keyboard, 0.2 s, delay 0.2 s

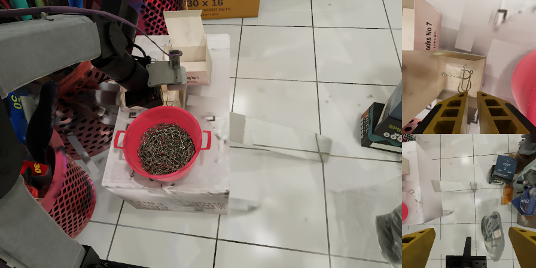R 303 238 164, 5 89 46, 99 1 -15, 94. L -137 484 354, 28 94 17, 14 14 -98, 11. Camera 547, -7 88 46, 100 8 0

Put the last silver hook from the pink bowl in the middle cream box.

L> d4 r10 s13 k3 q15 z4
